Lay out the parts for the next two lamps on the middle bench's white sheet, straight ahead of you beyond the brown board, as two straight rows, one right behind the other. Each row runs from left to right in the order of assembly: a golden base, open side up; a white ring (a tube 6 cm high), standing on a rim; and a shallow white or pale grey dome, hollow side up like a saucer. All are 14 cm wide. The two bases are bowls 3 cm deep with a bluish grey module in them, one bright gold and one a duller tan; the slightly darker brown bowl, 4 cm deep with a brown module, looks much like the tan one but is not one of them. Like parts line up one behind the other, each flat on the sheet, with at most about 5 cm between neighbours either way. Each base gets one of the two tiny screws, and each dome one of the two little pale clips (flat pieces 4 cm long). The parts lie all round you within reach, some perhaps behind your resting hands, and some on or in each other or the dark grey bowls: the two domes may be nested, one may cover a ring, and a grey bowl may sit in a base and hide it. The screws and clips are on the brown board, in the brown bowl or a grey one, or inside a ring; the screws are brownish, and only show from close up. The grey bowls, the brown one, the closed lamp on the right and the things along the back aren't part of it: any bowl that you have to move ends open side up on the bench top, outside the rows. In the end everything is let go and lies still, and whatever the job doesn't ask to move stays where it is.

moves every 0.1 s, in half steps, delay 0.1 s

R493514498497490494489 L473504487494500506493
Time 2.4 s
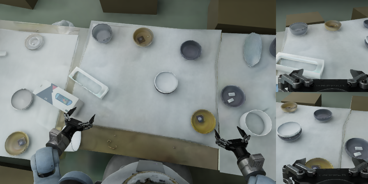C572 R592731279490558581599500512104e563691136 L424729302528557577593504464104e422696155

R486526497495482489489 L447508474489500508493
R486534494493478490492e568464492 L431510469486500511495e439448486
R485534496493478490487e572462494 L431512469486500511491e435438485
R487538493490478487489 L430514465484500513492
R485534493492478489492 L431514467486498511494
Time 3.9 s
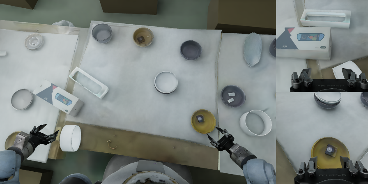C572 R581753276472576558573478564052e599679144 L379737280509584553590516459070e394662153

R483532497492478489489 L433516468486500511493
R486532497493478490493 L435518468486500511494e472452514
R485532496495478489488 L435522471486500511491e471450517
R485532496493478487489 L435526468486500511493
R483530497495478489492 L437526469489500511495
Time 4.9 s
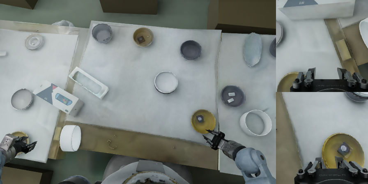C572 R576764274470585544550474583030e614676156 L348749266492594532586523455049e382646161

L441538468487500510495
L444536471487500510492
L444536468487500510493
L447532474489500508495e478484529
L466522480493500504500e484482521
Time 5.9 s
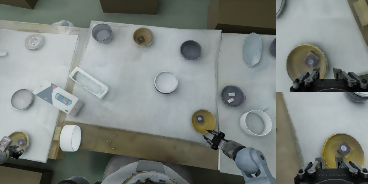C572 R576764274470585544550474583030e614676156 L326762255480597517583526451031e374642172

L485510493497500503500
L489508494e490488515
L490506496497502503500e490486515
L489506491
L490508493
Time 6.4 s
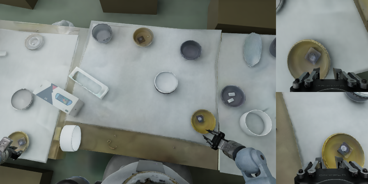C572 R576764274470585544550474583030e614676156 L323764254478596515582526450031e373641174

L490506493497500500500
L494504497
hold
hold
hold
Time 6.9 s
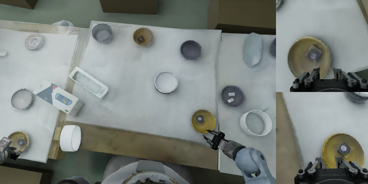C572 R576764274470585544550474583030e614676156 L322765253478597514582526449031e372641176

hold
R493518507 L500526503
R484536513 L500550506
R483546514 L500562508
R483546514 L497562506
R483546514 L497546503
R483548514 L500530500
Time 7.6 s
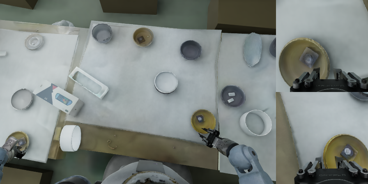C572 R573773278470585544549474583030e614681161 L321777254478597513582526449031e369646181

R487538510 L500514503501500501470
R489528505 L500504503501500501470
R494514503500500500469 L501500501500500500480e496492507
R497506500500500500469 L501500501500500500493e496492507
R499502501500500500480 L501500501500500500493
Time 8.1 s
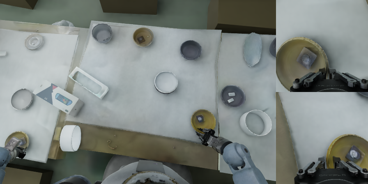C572 R570780279470585544549475583014e613687164 L321780254478597513582526449008e368647183

R497502500500500500492 L500500503500500500493
R499500499500500500492
R499500499500500500492
hold
hold
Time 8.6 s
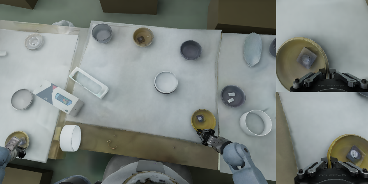C572 R570780280470585544549474583008e613687164 L321780254478597514582526449008e368646183

L499470499
L499440499
L497426503
L500446506
R500482500 L499474504
R500466500 L500494503
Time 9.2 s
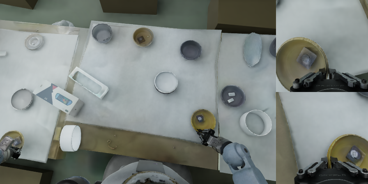C572 R570780279470585544549475583008e613686164 L321769254478597513582526449008e370641179

R500460503
R500468503
R501474501 Le496488507
R501478501 Le496486507
R501482501
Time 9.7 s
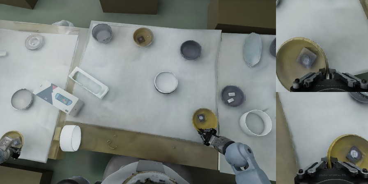C572 R570772279470585544549475583008e614684162 L321768254478597513582526449008e370640179

R500486500e496504496 L500498503
R500486500e494504497
R500486503
R501486501
R501490501
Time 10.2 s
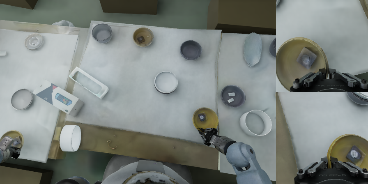C572 R570769279470585544549474583008e614683162 L321768254478597513582526449008e370640179

R501496501
hold
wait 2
R476492515500494500492
R449486530500488500492
R439480537500486500492
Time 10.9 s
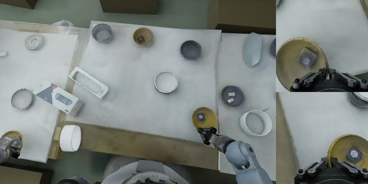C572 R567768281469585542547475584008e615685164 L321768254478597513582526449008e370640179

R439480537500486500492
R439482540503484500492
R440482539503484500492
R441484537500486500492e488548559
R437486539500486500492e479554562
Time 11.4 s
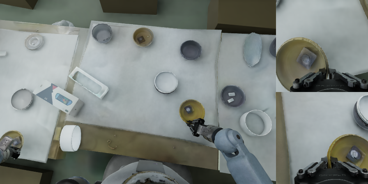C572 R552764290464585538536475590008e617693180 L321768254478597513582526449008e370640179

R436484540501488501492
R439486540501486501492
R437490539501486501492
R440492539501486499492e467546563
R439494537500486500492e458548563
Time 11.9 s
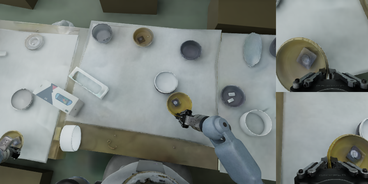C572 R536761299459585533524475594008e612703196 L321768254478597513582526449008e370640179

R436494540501486501492
R440496539501486501492
R439498537500486500492
R439498540500486500492e454530567
R439498537500486500492e452526563
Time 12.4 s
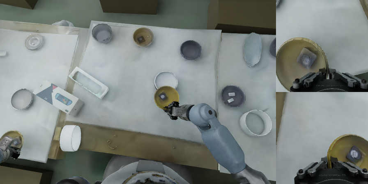C572 R522760307456585528514475596008e604711211 L321768254478597513582526449008e370640179

R439500537500486500492
R440502539500486500492
R440502539500486500492
R439502537500486500492
R439504537500486500492
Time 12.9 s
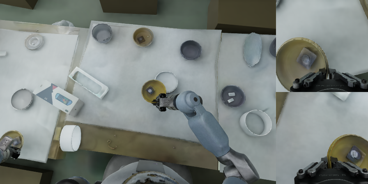C572 R505760317452585522500475597008e592716229 L321768254478597513582526449008e370640179

R441506537501486499492
R443512536501486499492
R440516536500486500492
R443518536499486499492e469482563
R446526536499488499492e474478562
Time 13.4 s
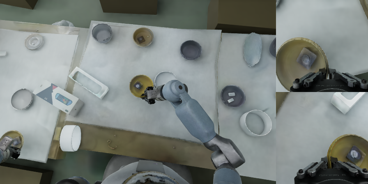C572 R489762325449585516488475596008e582716243 L321768254478597513582526449008e370640179

R451536536501488499492
R452540528500488500492
R471524517499494499492
R484526513499498499492e498484527
R487534513500496500492e503482523
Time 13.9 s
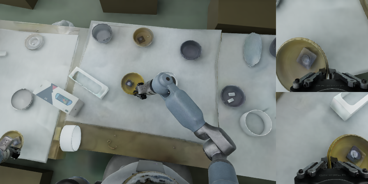C572 R478769332448585511479475595008e574712254 L321768254478597513582526449008e370640179

R493538510
R491530508
R486522505500498500492
R491518506e498490516
R493514507500498500492e505486517
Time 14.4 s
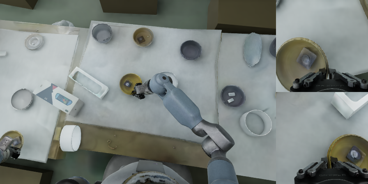C572 R476776333448585510477475594008e573711257 L321768254478597513582526449008e370640179

R500508506
R503510503
R499510501
R499514501
R497512500e508492509
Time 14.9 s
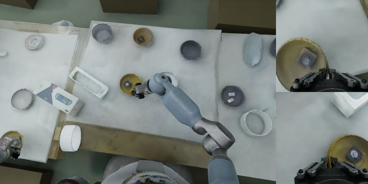C572 R476779335448585510477475594008e573709259 L321768254478597513582526449008e370640179

R497508497500498500520e510488510
R504504501501500499520
R504504501501500499517
R501504499500500500505
hold
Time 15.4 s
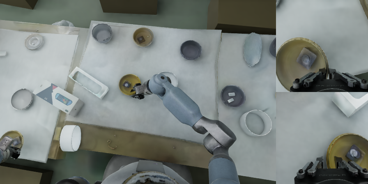C572 R475780334448585510476475594027e574708260 L321768254478597513582526449008e370639179

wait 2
R507462502 L535478513500512500493
R513422502500500497500 L572454525500526500493
R531424509506498494500 L579452527500530500493
R545450506509494492500 L570458521500526500493
R561476502506496486500 L562464518500522500493e519502468
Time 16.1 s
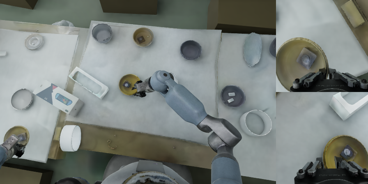C572 R480769334450586510475475593027e579705262 L333760258480596517573526437008e372635176

R559478504506496486500 L561464519501522499493e520510466
R559480501507494487500 L562462526503520497493
R564484502507496487500 L559460523500522500493
R562484501506496486500e542468503 L559462521500522500493
R564486502506494486500e544466505 L562464518500522500493e516514476
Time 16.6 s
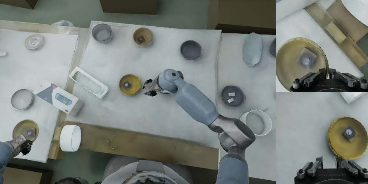C572 R496765335461591513469473591027e589700261 L348751263484597520559526424008e375633171

R565486504506494486500 L559464518500522500493e516524473
R565490501504496487500 L565468526503522500493
R562490501506496486500 L565472526503526500493
R564492502506496486500 L565476521500526500493
R562494501507494487500 L563480519500524500493e501520496
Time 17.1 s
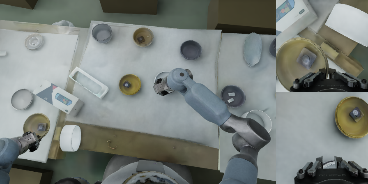C572 R514763335472595516462474589027e599693260 L364743268489597524542526413008e377634168

R568498501506494486500e540466495 L569484522500526500493e499528499
R565498501504496487500e537464495 L570486524501524499493
R564496505506496486500 L572494522500526500493
R566500502506494486500 L570496524500526500493
R562502501506494486500 L570498521500526500493e484516521
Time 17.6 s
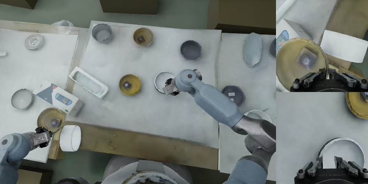C572 R531763336482596520456474586027e607686258 L381740274494596526521526406008e376637170

R537500501503498492500 L569500519500526500493e483520525
R507498499 L573502524499526499493
Re506484506 L570502521499526499493
Re507482507 L568506521500526500493
R503498503 L569512519500526500493
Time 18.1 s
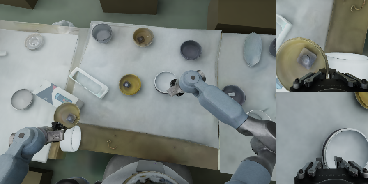C572 R537764336487597521453475585027e611683257 L399740279500597526499526403008e370639179

L569514517500524500493
L565520515500524500493
L566524516499524499493
L562526515497524500493
Re507482507 L558532516499522501493
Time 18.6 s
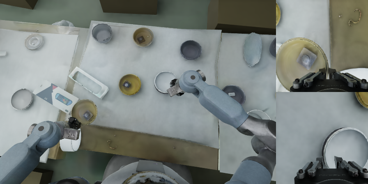C572 R537763336487597521453475585027e611682257 L416744285506596526477527406008e364640195

Re507482507 L558538516499522501493
L555538513499522501493
L552540513499520501493e493510588
L552542513499520501493
L552540516500522500493
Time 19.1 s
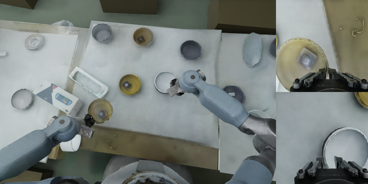C572 R537763336487597521453475585027e611680258 L432753289511597524459526413008e360642218

L551540518500522500493
L551544515499520501493
Re504486504 L551542515499520501493
Re504486504 L549542513499520501493
L551542515499520501493
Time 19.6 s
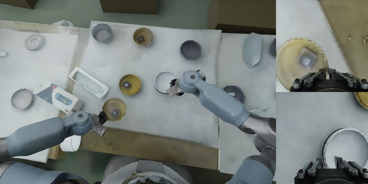C572 R537763336487597521453475585027e612679259 L446762294516596522443527423008e364644243

L549542513499520501493
L525526509499512501493
L513528504499508501493e522500543
L513534504500506500493e526500547
L511536506500506503493
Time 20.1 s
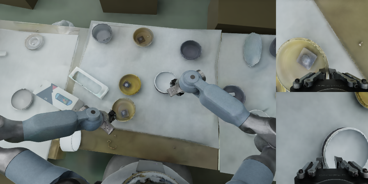C572 R537763336487597521453475585027e612679259 L456770297519596519433527431008e370646260

L507530504500504503493
L506524503499504501493
L501520501
L503516503501502501493
Re504488504 L501510501
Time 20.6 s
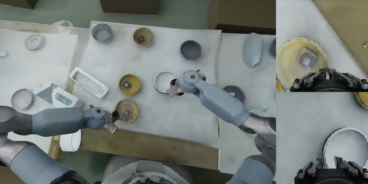C572 R537763336487597521453475585027e612679259 L459777297519597518430526433008e375647268

Re504488504 L499510501e511492517
L496512501e512490519
L493514501
L493512501
L494508500499500501521
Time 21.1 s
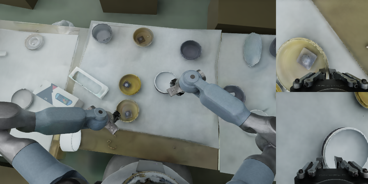C572 R537763336487597521453475585027e612677260 L460779298519596519430527434008e377647271

L494506500499500501521
L494504500500500500517
L496504499500500500505
L494504497e504494507
L494504497e504494507
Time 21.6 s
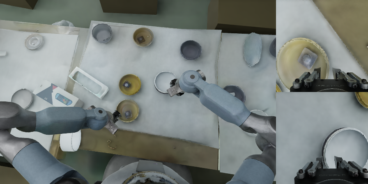C572 R537763336487597521453475585027e612677260 L460780298519596518430527434027e377647271

L496500501
hold
hold
hold
hold
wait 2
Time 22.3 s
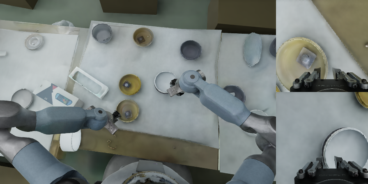C572 R537763336487597521453475585027e612677260 L459780298519596518430526434027e377646271

R500520503 L500470497499502501500
R501540504 L499440493497506503500
R499544499 L504440496499506499500
R497534497 L502466482496516501500
R497526500 L493486465490528507500
R497516497500498500472 L491496462487532507500
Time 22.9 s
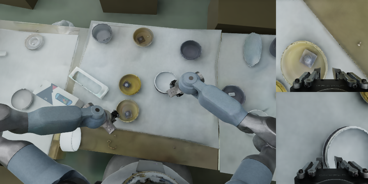C572 R537770337487597522454475585027e611680260 L458770294518598513423522440027e375641268

R497508497500498500472 L491502465487532507500
R496502499500500500483 L489508466489532508500
R496502499500500500492 L489508466489532508500
R496502499500498500492 L488506464489532508495
R496502499500498500492 L488506464489532508495
